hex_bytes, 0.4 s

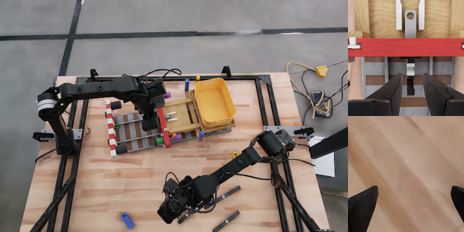R -30 969 90, -48 88 0, 59 32 74, 75. L -102 884 421, 23 97 4, 21 -1 -98, 20. Camera 1017, -1 90 43, 100 1 0

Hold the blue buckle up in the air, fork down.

8966F38A79B68D95020CE800800800800800800BDD
